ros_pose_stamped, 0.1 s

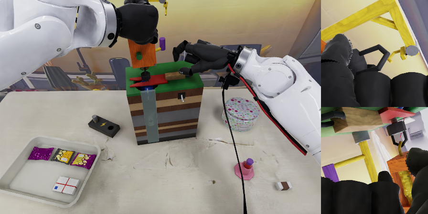R 547 -58 346, -13 89 -45, -88 -30 -35, 27, tips -32 -126 206, -19 -152 203, -30 -119 117, -5 -123 123, 0 -119 94. L 566 43 462, 88 12 -46, 14 -99 0, 25, tips -4 122 219, 1 151 207, -11 112 130, -3 124 111, 16 121 105. Camera 71 -10 673, 69 2 -72, -2 -100 -4
right_pose: {position: {x: 0.5474, y: -0.0578, z: 0.3462}, orientation: {x: -0.742, y: 0.416, z: 0.319, w: 0.418}}
right_gripper: {position: 0.0272}
right_thumb: {thumb_x: -0.0317, thumb_y: -0.1258, thumb_z: 0.2061}
right_index: {index_x: -0.0187, index_y: -0.1521, index_z: 0.2031}
right_middle: {middle_x: -0.0295, middle_y: -0.1189, middle_z: 0.1166}
right_ring: {ring_x: -0.0050, ring_y: -0.1230, ring_z: 0.1227}
right_little: {little_x: 0.0003, little_y: -0.1187, little_z: 0.0942}
left_pose: {position: {x: 0.5655, y: 0.0426, z: 0.4624}, orientation: {x: -0.854, y: -0.059, z: -0.516, w: 0.037}}
left_gripper: {position: 0.0247}
left_thumb: {thumb_x: -0.0041, thumb_y: 0.1219, thumb_z: 0.2192}
left_index: {index_x: 0.0007, index_y: 0.1506, index_z: 0.2065}
left_middle: {middle_x: -0.0109, middle_y: 0.1125, middle_z: 0.1302}
left_ring: {ring_x: -0.0032, ring_y: 0.1236, ring_z: 0.1108}
left_little: {little_x: 0.0164, little_y: 0.1212, little_z: 0.1053}

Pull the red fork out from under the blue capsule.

right_pose: {position: {x: 0.5541, y: -0.0582, z: 0.3398}, orientation: {x: -0.751, y: 0.478, z: 0.281, w: 0.357}}
right_gripper: {position: 0.0314}
right_index: {index_x: -0.0192, index_y: -0.1530, index_z: 0.2036}
right_middle: {middle_x: -0.0296, middle_y: -0.1190, middle_z: 0.1166}
right_little: {little_x: 0.0002, little_y: -0.1188, little_z: 0.0940}
left_pose: {position: {x: 0.5655, y: 0.0426, z: 0.4626}, orientation: {x: -0.854, y: -0.060, z: -0.516, w: 0.037}}
left_gripper: {position: 0.0000}
left_thumb: {thumb_x: -0.0042, thumb_y: 0.1224, thumb_z: 0.2191}
left_index: {index_x: 0.0005, index_y: 0.1510, index_z: 0.2067}
